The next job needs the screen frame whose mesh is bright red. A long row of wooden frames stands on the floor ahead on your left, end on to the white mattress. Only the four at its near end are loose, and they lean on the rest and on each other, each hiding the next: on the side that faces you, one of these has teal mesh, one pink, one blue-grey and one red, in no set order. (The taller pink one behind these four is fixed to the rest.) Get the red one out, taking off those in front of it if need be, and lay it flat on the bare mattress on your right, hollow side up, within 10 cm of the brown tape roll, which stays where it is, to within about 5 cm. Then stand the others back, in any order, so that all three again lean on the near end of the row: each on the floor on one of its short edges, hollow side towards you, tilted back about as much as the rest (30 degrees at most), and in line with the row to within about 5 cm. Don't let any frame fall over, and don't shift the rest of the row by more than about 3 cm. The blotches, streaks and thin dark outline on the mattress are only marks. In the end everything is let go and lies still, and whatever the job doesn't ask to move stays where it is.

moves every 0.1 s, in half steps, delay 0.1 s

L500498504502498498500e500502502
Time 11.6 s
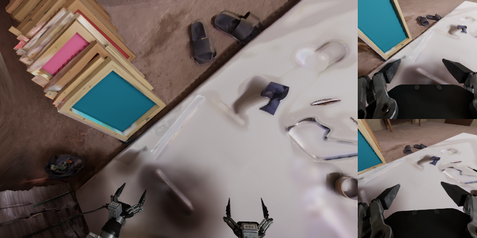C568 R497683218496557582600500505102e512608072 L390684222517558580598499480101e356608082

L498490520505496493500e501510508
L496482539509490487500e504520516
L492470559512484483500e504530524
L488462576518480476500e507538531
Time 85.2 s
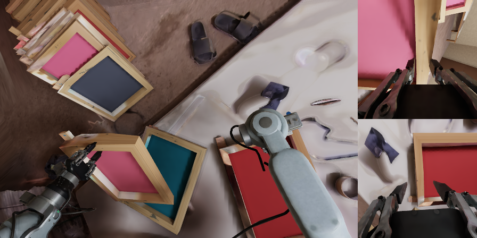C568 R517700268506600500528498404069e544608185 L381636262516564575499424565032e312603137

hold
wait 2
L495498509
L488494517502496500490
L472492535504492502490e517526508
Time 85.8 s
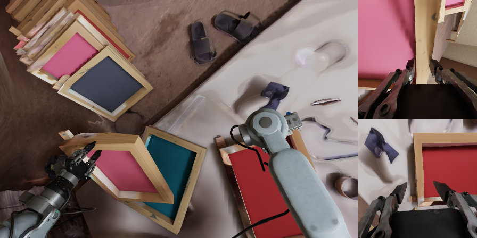C568 R517700268506600500528498404069e544608185 L380635264515564576499424564032e313605138

L463490546506490501490e523534512
L459490553506490499490
L455488555508488501490
L454488557508488501490
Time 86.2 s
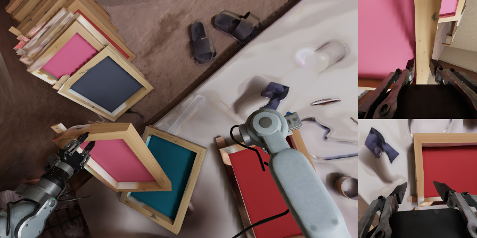C568 R517700268506600500528498404069e544608185 L374633273510560579495421561032e316609140

L458490557506488501490e525532526
L460490557506488501490e531538529
L462488556508488499490
L460490557508488501490
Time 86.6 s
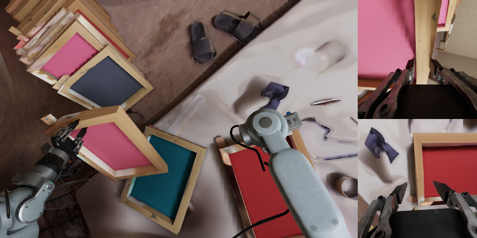C568 R517700268506600500528498404069e544608185 L366630284503556583491417556032e320614146

L458490559508488503490
L462490558508488503490e530528537
L462490558508488501490e536532538
L466490558506488501490
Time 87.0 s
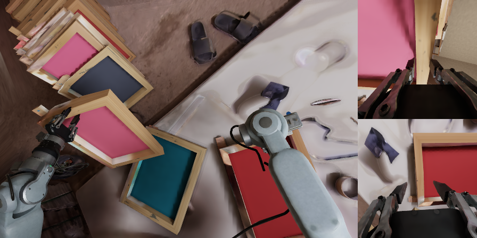C568 R517700268506600500528498404069e544608185 L358627296495550586488414549032e325618153

L464488558506488503490
L466488560508488503490e535522543
L468490560508488503490e543526542
L472492557508488501490
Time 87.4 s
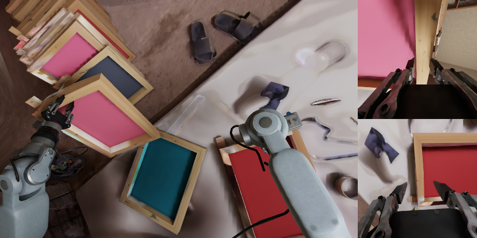C568 R517700268506600500528498404069e544608185 L351625307487546588485411544032e331622161

L470488557508488503490
L470490557508488503490
L472492559508488503490e545516548
L472498557506488503490e551516547
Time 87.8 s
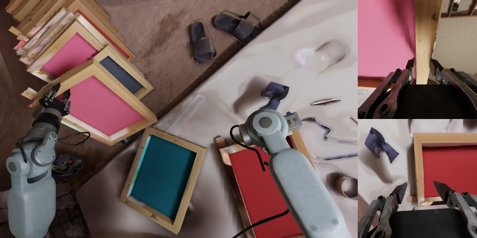C568 R517700268506600500528498404069e544608185 L346623319479540589483409537032e337625170

L469504553504488504490
L461508552504486504490
L461512550504488504490
L463524548502488502490e542504538
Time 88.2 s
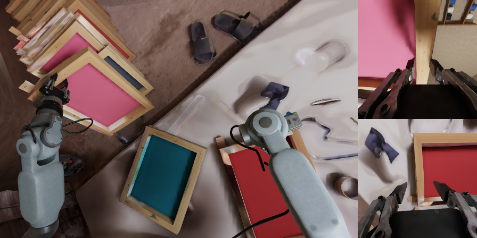C568 R517700268506600500528498404069e544608185 L339625331469536588482407531032e346626179

L456528545500488502490e544504538
L456532543500488500490
L452532541500488502490
L460538536500492500490
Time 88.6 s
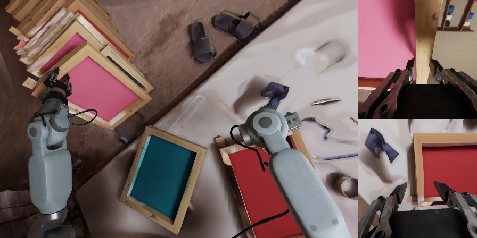C568 R517700268506600500528498404069e544608185 L331632339462535586480407530032e353626186

L467546532500494500490
L474554525
L482560520496498498490
L486562518e522496518
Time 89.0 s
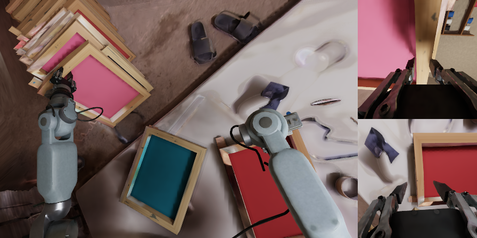C568 R517700268506600500528498404069e544608185 L326641344460536584479407529032e356625190

L488552515e520496518
L489536511
L487528511498500498490
L491520513
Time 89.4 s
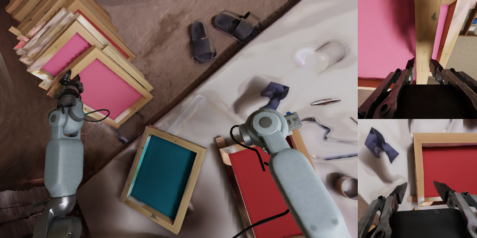C568 R517700268506600500528498404069e544608185 L324653347460538583477408531032e359625193

L491514513498500500490
L493514511
L497508510
L499506510500500500490
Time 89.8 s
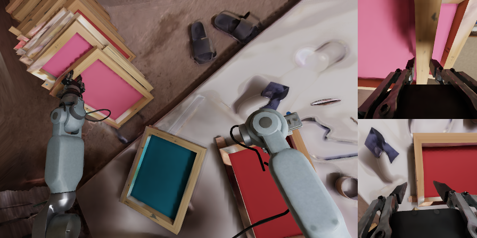C568 R517700268506600500528498404069e544608185 L322656348460539583477408532032e360623196

L497506510
L495504511500500498490
L495506509
L497502506
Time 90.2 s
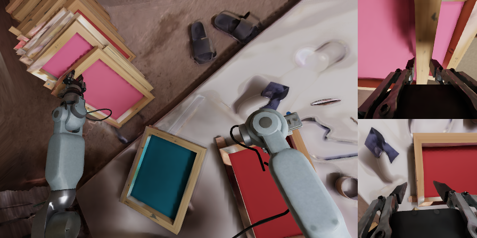C568 R517700268506600500528498404069e544608185 L321658350461540583476409533032e360622197

hold
hold
hold
L500500500498500502532
L500498500498500502532
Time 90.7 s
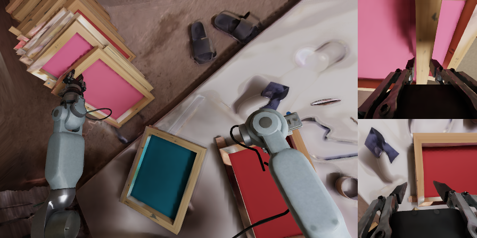C568 R517700268506600500528498404069e544608185 L321658350461540583476409533035e361622198

L500500498500500500528
L501512494498502500510
L502512496
L500506498
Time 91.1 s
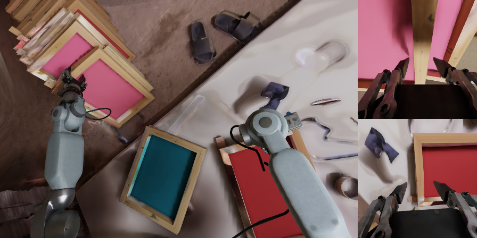C568 R517700268506600500528498404069e544608185 L321657350461540583476409533063e360622198

L502504500
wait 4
L503498492
L506494483
L513482468
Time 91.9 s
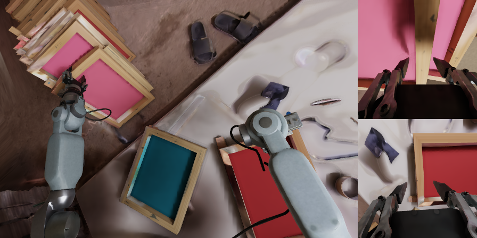C568 R517700268506600500528498404069e544608185 L322658349461541583476409533063e360623196

L519474456
L527472449500500500506
L529474447500502500506
L535482450498506500506
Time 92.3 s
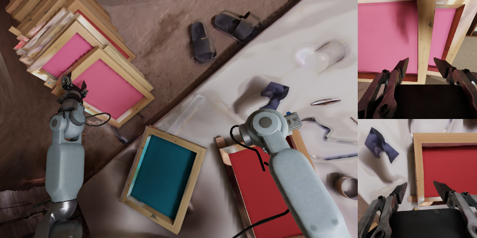C568 R517700268506600500528498404069e544608185 L326655340461542582476409535066e358628188

L537494452494508501500
L542508457490512499500
L544518459488514499500
L546522459486516499505
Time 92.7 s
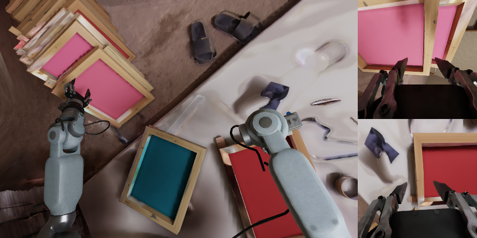C568 R517700268506600500528498404069e544608185 L334656330467547582478412542070e355631179

L550526461486518497500
L548524461486516497505
L548526459484516500500
L550526461486516499500
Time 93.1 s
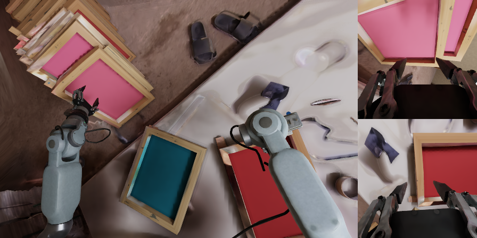C568 R517700268506600500528498404069e544608185 L345662321479559578483419556076e350631173

L548526461486516497500
L548530461484516498500
L546526461486516499500
L548528461486516497506
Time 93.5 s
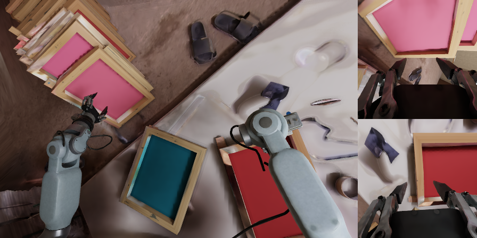C568 R517700268506600500528498404069e544608185 L353668314487567574488425565076e348631170

L548528461486516497506
L546526461486516497507
L548528459484516498500
L548528461484516500500
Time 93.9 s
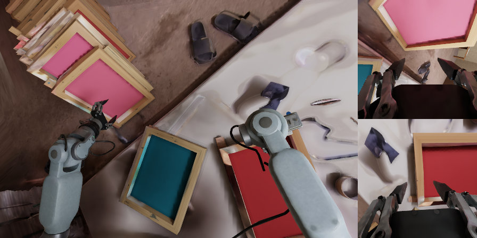C568 R517700268506600500528498404069e544608185 L364675304498576565496435576084e346631168

L548528461486516499500
L548528461486516497500
L546530459484516498500
L546528461484516498506
